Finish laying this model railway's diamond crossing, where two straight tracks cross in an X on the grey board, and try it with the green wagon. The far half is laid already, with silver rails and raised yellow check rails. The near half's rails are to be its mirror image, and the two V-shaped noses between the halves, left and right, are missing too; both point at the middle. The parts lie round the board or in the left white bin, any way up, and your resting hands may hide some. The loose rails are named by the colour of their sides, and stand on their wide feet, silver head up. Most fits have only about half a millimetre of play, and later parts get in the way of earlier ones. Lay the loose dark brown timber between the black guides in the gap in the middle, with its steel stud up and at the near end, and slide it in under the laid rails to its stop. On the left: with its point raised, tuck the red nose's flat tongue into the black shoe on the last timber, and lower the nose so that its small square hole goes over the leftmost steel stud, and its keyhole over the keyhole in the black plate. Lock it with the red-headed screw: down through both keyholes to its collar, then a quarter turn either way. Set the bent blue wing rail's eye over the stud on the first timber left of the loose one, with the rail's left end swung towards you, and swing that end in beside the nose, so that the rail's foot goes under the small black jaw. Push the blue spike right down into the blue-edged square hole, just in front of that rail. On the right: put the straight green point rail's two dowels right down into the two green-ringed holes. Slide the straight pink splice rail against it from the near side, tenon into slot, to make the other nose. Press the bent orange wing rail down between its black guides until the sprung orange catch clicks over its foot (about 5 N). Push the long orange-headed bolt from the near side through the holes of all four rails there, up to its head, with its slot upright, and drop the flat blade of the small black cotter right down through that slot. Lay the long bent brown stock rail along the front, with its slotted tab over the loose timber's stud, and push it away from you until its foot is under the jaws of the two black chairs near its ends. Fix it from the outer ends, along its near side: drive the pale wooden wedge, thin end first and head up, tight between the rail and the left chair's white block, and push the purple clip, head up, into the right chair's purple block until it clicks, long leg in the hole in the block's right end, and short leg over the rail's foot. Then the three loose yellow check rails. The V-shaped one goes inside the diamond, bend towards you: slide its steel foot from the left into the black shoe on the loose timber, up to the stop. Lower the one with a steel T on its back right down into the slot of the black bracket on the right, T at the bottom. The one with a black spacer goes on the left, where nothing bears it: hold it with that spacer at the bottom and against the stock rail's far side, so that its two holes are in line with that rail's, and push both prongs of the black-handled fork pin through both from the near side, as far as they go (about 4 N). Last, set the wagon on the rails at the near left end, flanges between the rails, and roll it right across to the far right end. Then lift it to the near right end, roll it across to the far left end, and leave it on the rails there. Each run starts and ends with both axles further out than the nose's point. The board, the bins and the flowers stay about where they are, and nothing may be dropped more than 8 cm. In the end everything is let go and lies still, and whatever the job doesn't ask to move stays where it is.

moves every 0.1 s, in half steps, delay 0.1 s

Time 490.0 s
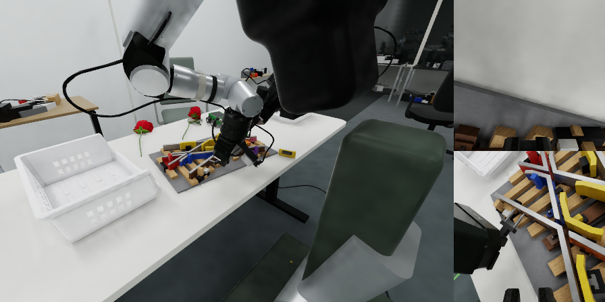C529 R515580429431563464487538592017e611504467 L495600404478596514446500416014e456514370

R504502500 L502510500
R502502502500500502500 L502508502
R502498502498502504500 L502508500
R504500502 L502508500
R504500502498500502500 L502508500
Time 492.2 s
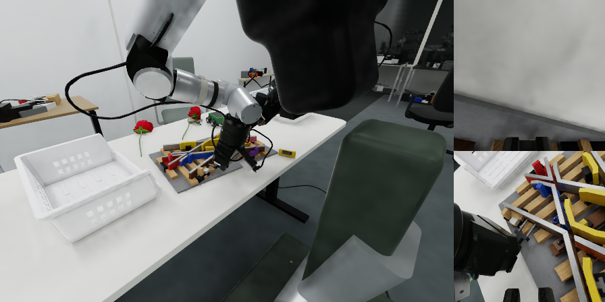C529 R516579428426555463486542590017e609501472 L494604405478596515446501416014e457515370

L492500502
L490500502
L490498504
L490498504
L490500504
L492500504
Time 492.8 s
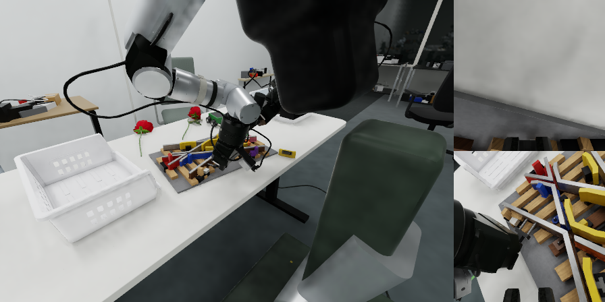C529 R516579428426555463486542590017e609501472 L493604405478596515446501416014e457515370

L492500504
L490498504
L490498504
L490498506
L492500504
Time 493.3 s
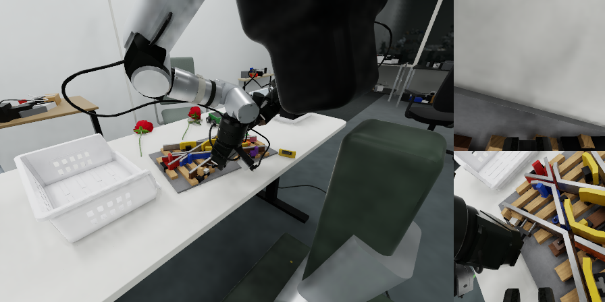C529 R516579428426555463486542590017e609501472 L492604406478596515446500416014e456514370

L490500506
L488498506
L490498506
L492500506
L490500506
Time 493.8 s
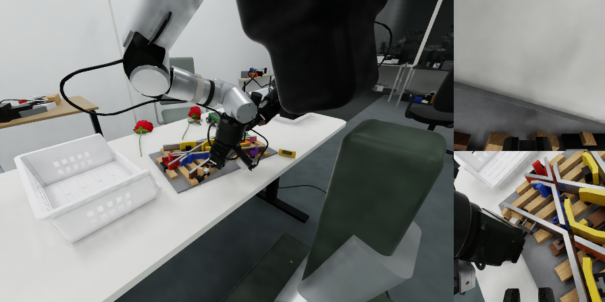C529 R516579428426555463486542590017e609501472 L491604407478596515446501416014e456514370

L492498504
L494498504
L496498502e498494510
L496500502e498494510
hold
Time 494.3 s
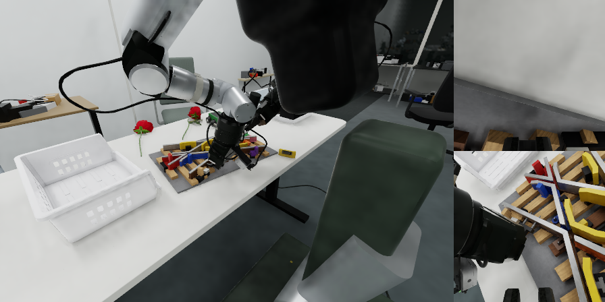C529 R516579428426555463486542590017e609501472 L490604407477596515447501415014e455513371

hold
L498498500500500502514
L498500500500500502508
hold
hold
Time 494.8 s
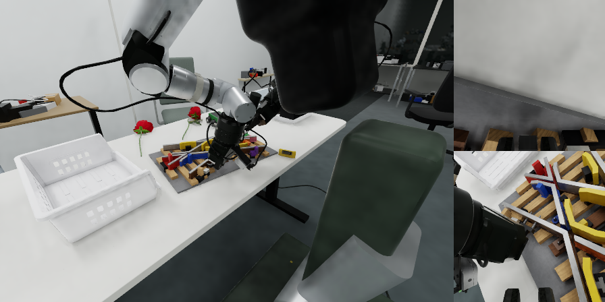C529 R516579428426555463486542590017e609501472 L490604407477596515446500416022e455513372

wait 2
L506472496
L512444494
L508462498
L500488500
L496498498
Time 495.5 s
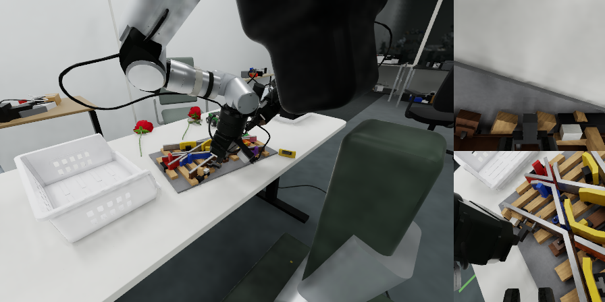C529 R516579428426555463486542590017e609501471 L492598407477596515446500416022e454511372

L496500498
L496500500
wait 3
R510506500502504494515
R522510501504506490515
R522506495502506492508
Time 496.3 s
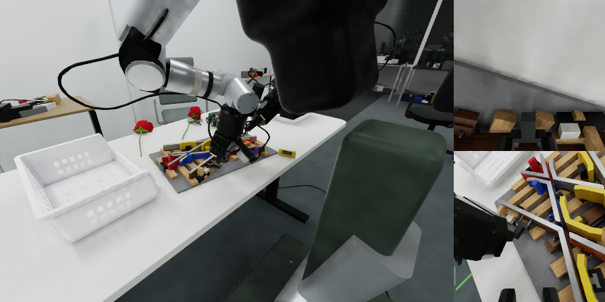C529 R517580429427558465488540591027e612502469 L491597407477596515446500416022e453511372

R522508497502506490500
R522508497502508490500
R526510497502508490500
R528510497504508488500
R526510499504508488500
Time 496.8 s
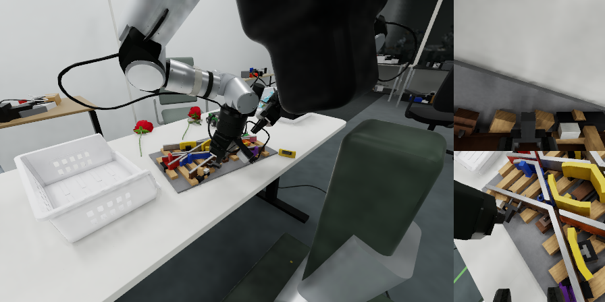C529 R524583430431566471497537593031e620503459 L491597407477596515446500416022e453511372

R524508497504508490500
R526510499504508490500
R526510497502508490500
R526510499504508488500
R526508501504508488500
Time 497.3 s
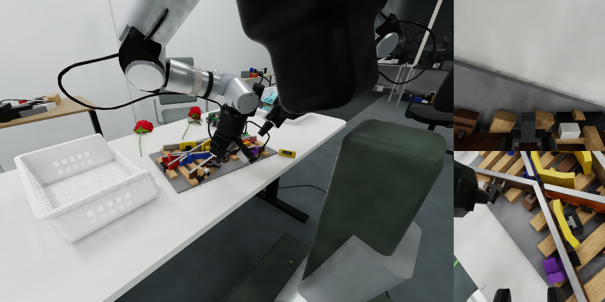C529 R531586431437575479506533594031e625504450 L491597407477596515446500416022e453511372

R516504498502506494500
R516506500502504494500
R522508501504506490500
R526510501506508490500
R524510499504508490500
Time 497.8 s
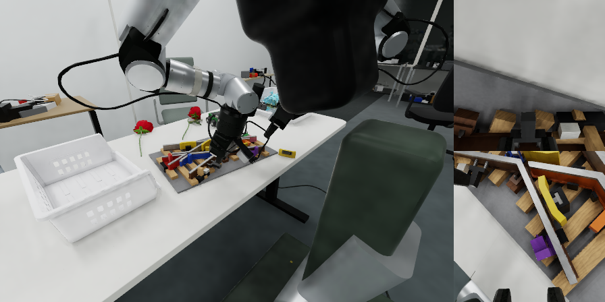C529 R536588432443581485514528595031e628503444 L491597407477596515446500416022e453511372

R526510499504508490500
R516504502502506494500
R518506500502506492500
R522508503504506490500
R526510499504508490500
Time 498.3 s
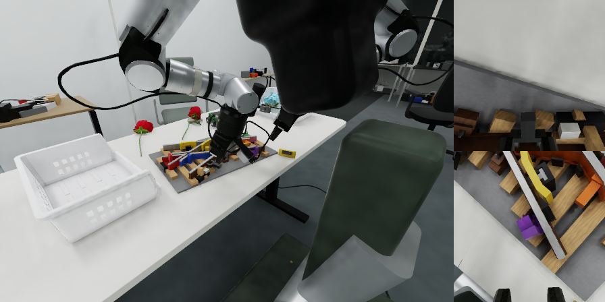C529 R543591432449586491521522595031e630503437 L491597407477596515446500416022e453511372

R526510501506508490500e507500462
R526510501504508490500
R516506500502506492500
R518506502504506492500
R520506502504506492500
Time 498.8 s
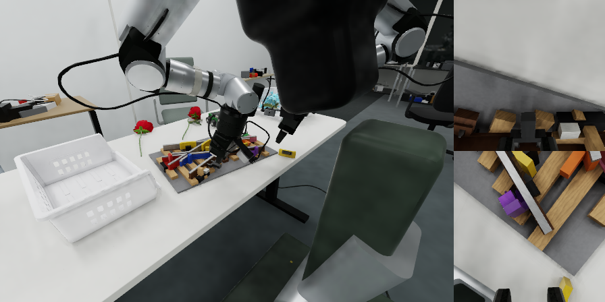C529 R549594433457590497527516595031e631503431 L491597407477596515446500416022e453511372

R522508501504508490500
R518506502504508492500
R516506500502506494500
R516506502502504494500
R516506504504504494500
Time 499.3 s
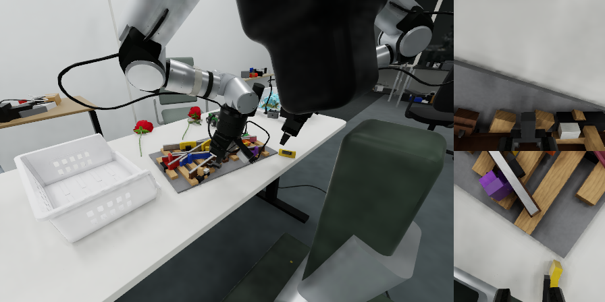C529 R554596434463593502533511594031e632503426 L491597407477596515446500416022e453511372

R516506502504506492500
R514506500502506494500
R510504500502504496500
R510504502502504494500
R510504502502504494500
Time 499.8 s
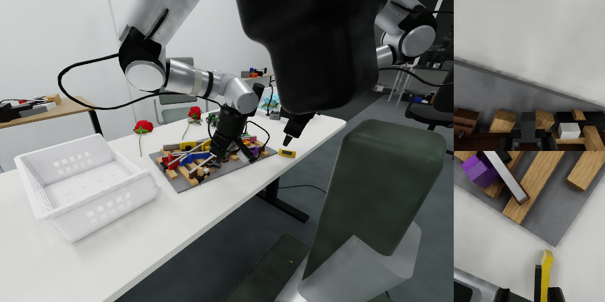C529 R557597434469595506536506593031e631503423 L491597407477596515446500416022e453511372

R508504502
R508504500500504498500
R510504502502504496500
R510502502502504496500
R508504500502504496500
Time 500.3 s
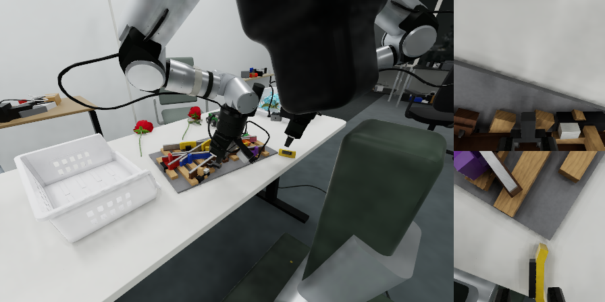C529 R559598435472596508538504593031e631503421 L491597407477596515446500416022e453511372

R508504502
R508504500500504496500
R510504500
R508502502502504496500
R510502502502504496500e496502482
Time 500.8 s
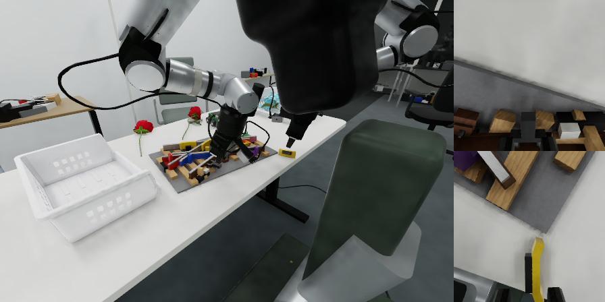C529 R561599435475596509540502592031e631503419 L491597407477596515446500416022e453511372

R504502500
hold
hold
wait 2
R500510500
R496520502
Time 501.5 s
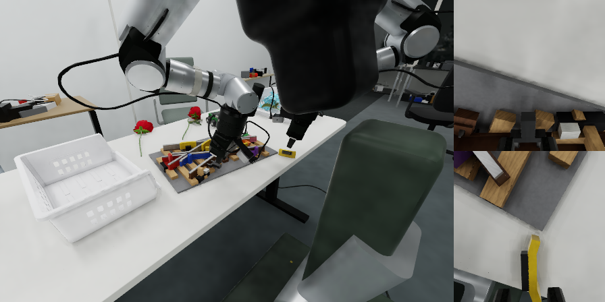C529 R562599435476597510541501591031e630504417 L491597407477596515446500416022e453511372

R490524504
R488526502
R490524502
R490522502
R492514502
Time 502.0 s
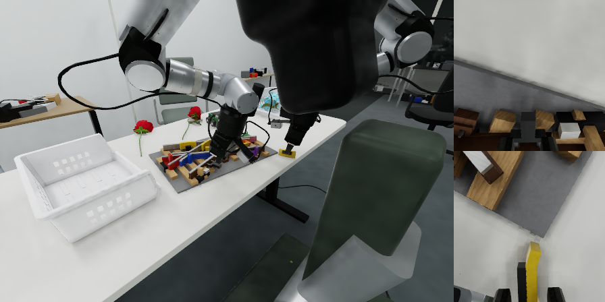C529 R561606436477597510541500591031e627507418 L491597407477596515446500416022e453511372

R492512500
R492512500
R494510500
R494506502
R496504502
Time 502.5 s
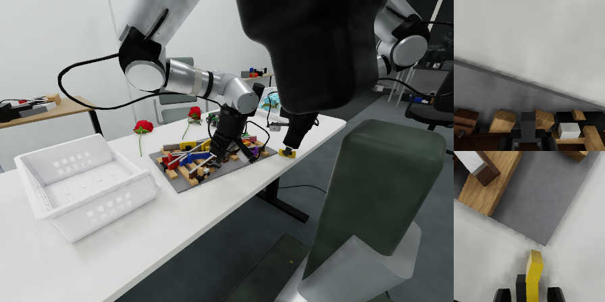C529 R560609436477597510541500591031e626509418 L491597407477596515446500416022e453511372

R496502500
R496500500500500500476
R496500500500500500476
R496500500500500500488
R498500500500500500492
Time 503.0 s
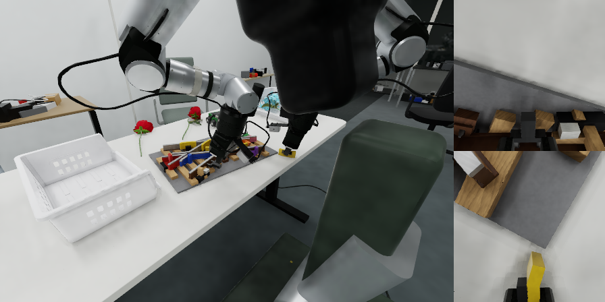C529 R560609436477597510541500591016e625510418 L491597407477596515446500416022e453511372

R498500500500500500492
R498500500500500500492
R500490500
R500482500
R500466500
R502454502
R502468502
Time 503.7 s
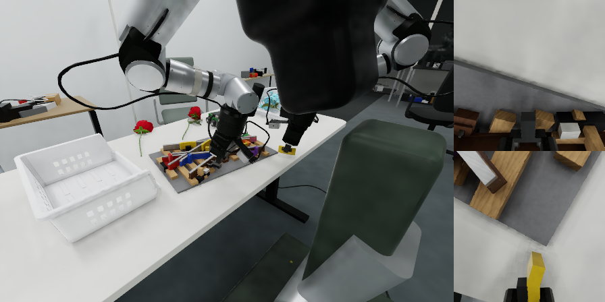C529 R559604436477597510541501591016e626508418 L491597407477596515446500416022e453511372

R504490500
hold
hold
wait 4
R500488502 L500498500502496498500
R500476502 L500498500504492496500
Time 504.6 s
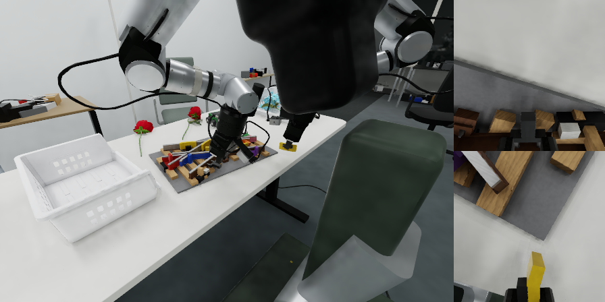C529 R560601436477597510541500591016e628507418 L491597407477596515447500415022e453511372

R500472500 L502498500506490496500
R502476498 L502498500506492496500
R496482498494502502490 L500494500510482492500
R492486498490506504490 L498492502516470490500
R490486502490506504490 L498492500516468488500
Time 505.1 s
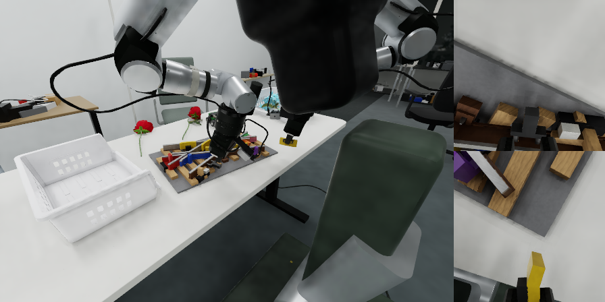C529 R559595436476597507543504590016e630504419 L491596407479596520458509410022e452511368

R488488500488506504490 L500492498516468486500
R486488502488508506490 L498490500518468486500e493508448
R484490502488508506490 L500490498516470484500e495508448
R484490500488506506490 L500490496516468482500
R484490500488506506490 L498490498516468484500
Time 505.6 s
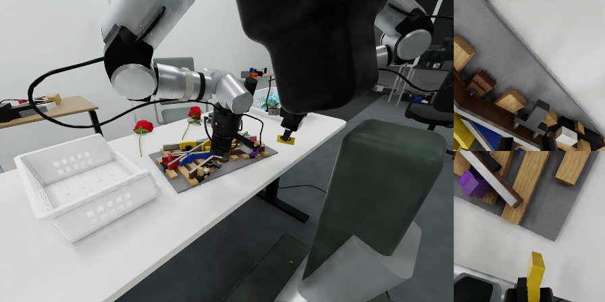C529 R556592435471596498548516586016e630504423 L490594408484594529488527405022e450513357

R482490502488508506490 L498492498514468484500
R480490502488508506490 L498490500514468482500
R480492500488508506490 L498490500514470482500
R480492500488508506490 L498490498514470480500
R480494500488508504490 L498490498514470480500
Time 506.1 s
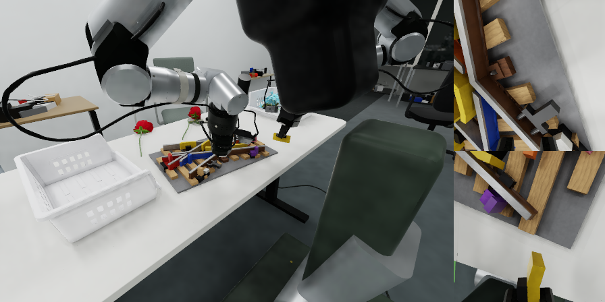C529 R551590434465593489553529579016e630505427 L490591409490592538521539410022e449512347

R480494502488506504490 L496490498514468480500
R480494500488506506490 L498490498513470478500
R480494500488508506490 L496490496511470478500
R480494500488508506490 L496490496512470480500
R478494503488508506490 L498490498511472478500
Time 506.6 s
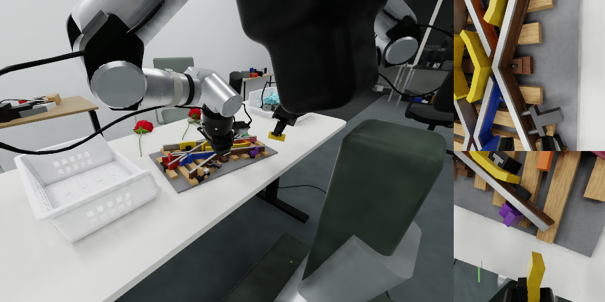C529 R546588434459589481557541571016e629506430 L489588409495588547552542426022e449511336

R476494501488508504490 L498490498509472476500
R476494501488508504490 L494490500509472478500
R484496500494504504490 L498494498506484486500e511500470
R486498500494504504490 L498494496506486486500e511498472
R482496498490506504490 L500492500508480482500
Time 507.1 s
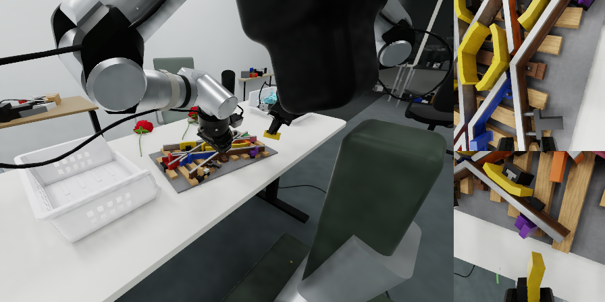C529 R541586433454585475559550564016e627508432 L488586409500585553573536442022e451510328

R482496500492504504490 L498494498506482486500
R484496500494504504490 L500494498506484486500
R484496500494504502490 L498494500506484484500
R484498498494504502490 L498494500506486486500
R486498498494504504490 L498496498504488488500
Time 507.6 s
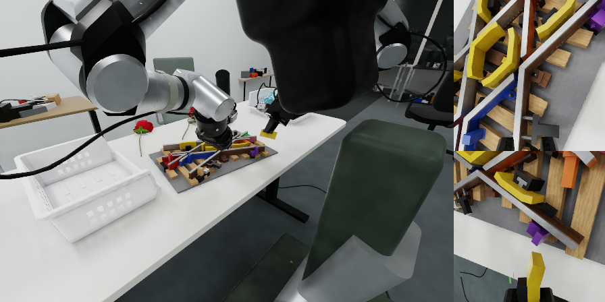C529 R537585433450582472560556558016e625510433 L488584410503581558586528456022e453509322

R488498498494504504490 L498496498502490488500
R490498500494504502490 L498496498502490490500
R490498500 L498496500504490490500
R490500500496502502490 L502496500504490490500
R490500498 L498498498502492492500
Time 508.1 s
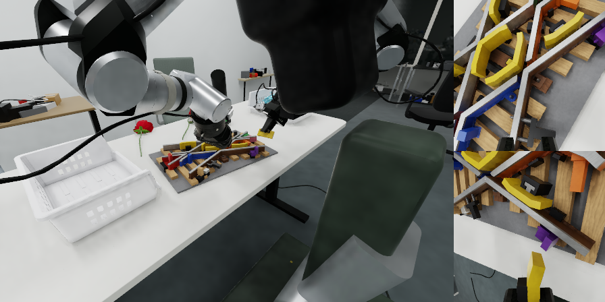C529 R534584433448580469560560553016e624511433 L488583410506579561592520465022e454509319

R490498500496502502490 L500498498502492492500
R494498500 L498498498502494494500
R494500500498502502490 L500498500502494494500
R492500500496502502490e494508492 L498498500502494492500
R490500498 L500498500502492492500
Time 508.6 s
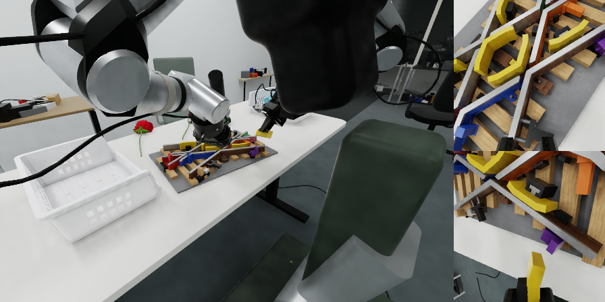C529 R533583433446578468560562551016e624511434 L487583410507577563594515471022e455508318

R490498498496504502490 L498498498502492492500
R490498498496504502490 L502496500504492490500
R492500500496502502490 L500496500502492492500
R492500500496502502490 L498498498502492492500
R494500500 L500498500502496494500
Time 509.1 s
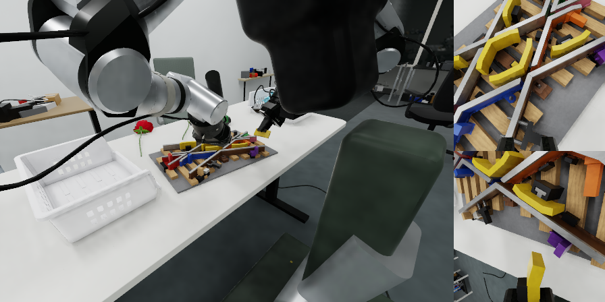C529 R531583433444576467560565547016e622513433 L487582410508576565597509478022e456508316

R496500500
hold
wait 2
R488498498492504502490 L498494500502490488500
R476494497488506504490 L498490500505480474500
R472494499488508506490 L496492500507476472500
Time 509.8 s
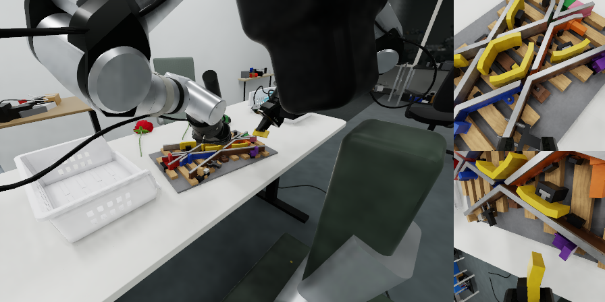C529 R529583432442574465560567543016e621514433 L487581410511573567599501483022e456507314

R472494499486508506490 L494494498505476472500
R472494499488508506490 L498494498503478468500
R472492499488508506490 L496492500503478468500
R472492497488508506490 L494492500503478470500
R472494499488508506490 L496494500505478470500
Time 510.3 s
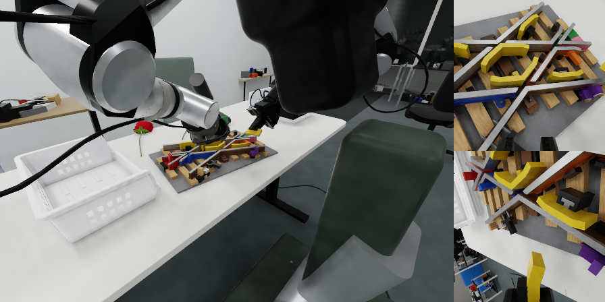C529 R522581432436566461559575530016e618517433 L486578411516566573596473504022e458506310

R472494499486508506490 L496494498503480468500
R472494501488508506490 L498494500503480468500
R472494499488508506490 L496492502503482468500
R472494499488508506490 L498494500501482466500
R472494499488508506490 L496494500501484468500
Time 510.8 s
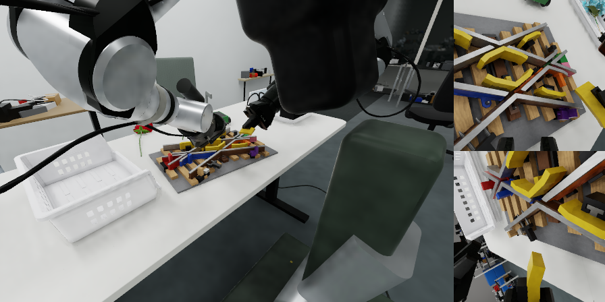C529 R515579431429558459556581516016e613520432 L486576411521558579581444519022e459505308

R472494499488508506490 L498494502503484468500
R472494499488508506490 L498494502501484468500
R472494499488508508490 L498496502501484466500
R472494499486508508490 L498494504501486466500
R474494499486508506490 L498496502499488466500
